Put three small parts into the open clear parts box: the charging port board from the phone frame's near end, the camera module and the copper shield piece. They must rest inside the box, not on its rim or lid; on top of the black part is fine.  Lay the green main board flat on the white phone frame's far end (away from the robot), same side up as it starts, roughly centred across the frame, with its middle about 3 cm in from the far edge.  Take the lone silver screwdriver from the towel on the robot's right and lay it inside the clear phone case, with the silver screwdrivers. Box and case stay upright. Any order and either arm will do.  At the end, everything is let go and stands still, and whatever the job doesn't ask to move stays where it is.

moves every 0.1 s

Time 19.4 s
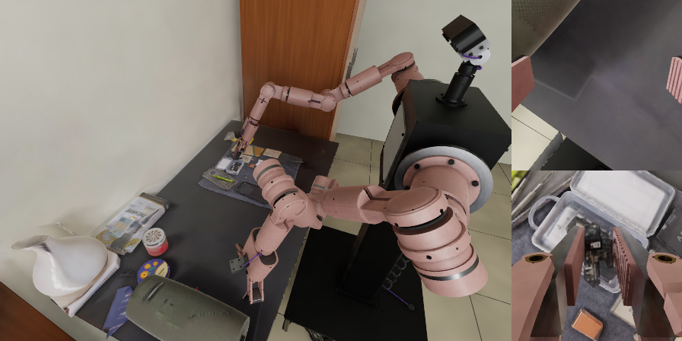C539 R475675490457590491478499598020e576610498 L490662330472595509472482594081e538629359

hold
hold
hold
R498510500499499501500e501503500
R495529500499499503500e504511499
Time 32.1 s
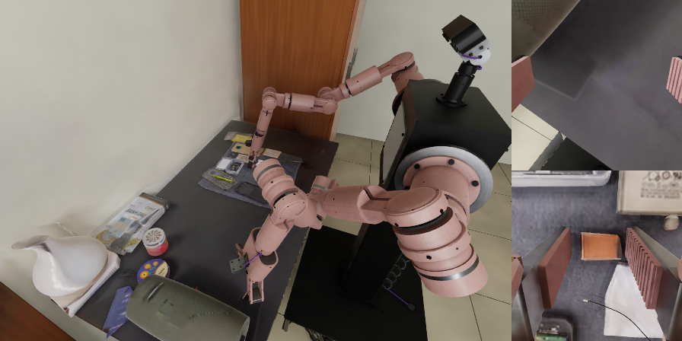C539 R494688492477597508533500595037e577613497 L490662330472595509472482594081e538629359

R500502500
R500502500
R500502500
R500502500
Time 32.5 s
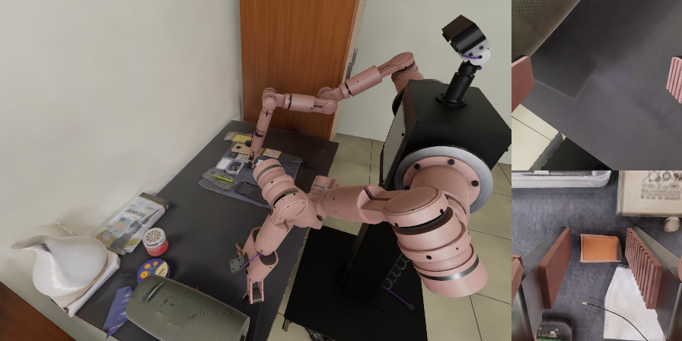C539 R494689492477597508533500595037e577613497 L490662330472595509472482594081e538629359

R500502500
R500502500
R500502500
R500502500
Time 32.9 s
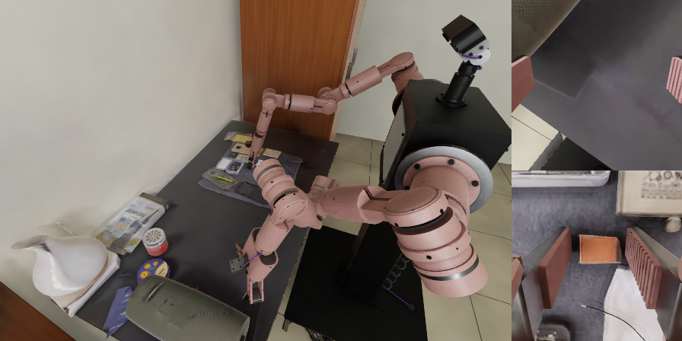C539 R493690492477597508533500594037e577613497 L490662330472595509472482594081e538629359

R500502500
R500502500
R500500500
R500500500
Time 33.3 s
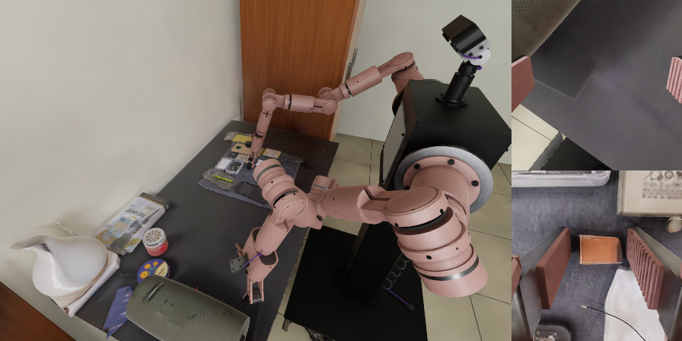C539 R493690492476597508533501594039e577613497 L490662330472595509472482594081e538629359

R500500500
R501498500
R501498500
hold
hold
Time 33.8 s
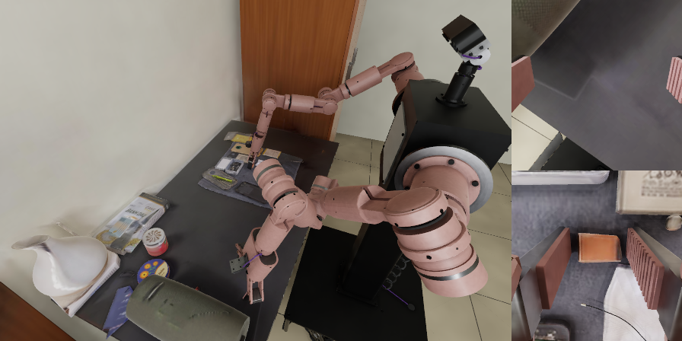C539 R494690492477597508533500594039e577613497 L490662330472595509472482594081e538629359

hold
R500498500500500500484
R500498500500500500484
R499499500500500500490
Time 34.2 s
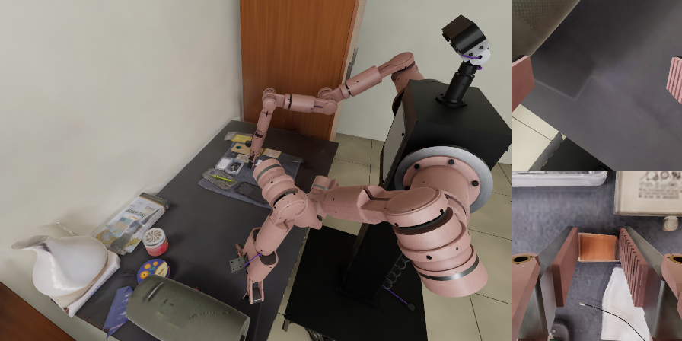C539 R494689492477597508533500594028e577613497 L490662330472595509472482594081e538629359

R500500500500500500495
R500500499500500500495
R500500500500500500495
R500491500500500500505
R500484500
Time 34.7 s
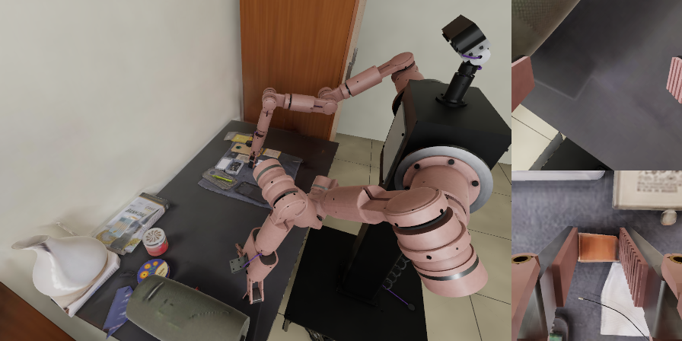C539 R495688492478597508533500594028e577613496 L490662330472595509472482594081e538629359

R482478494502498508500
R464474488505496515500
R465476486506495517500
R469478487505495517500
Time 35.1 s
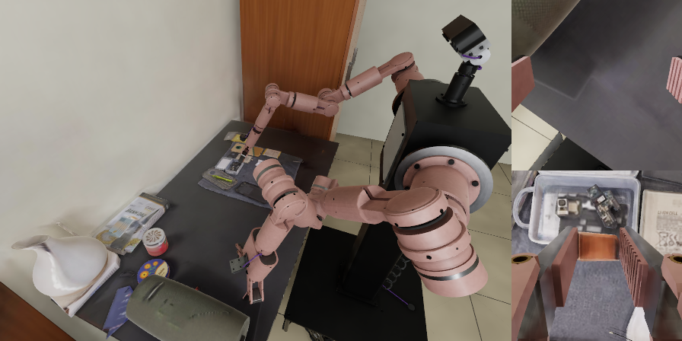C539 R481676488457589512528500596028e578615495 L490662330472595509472482594081e538629359

R483489493503497510500
R497498498
hold
hold
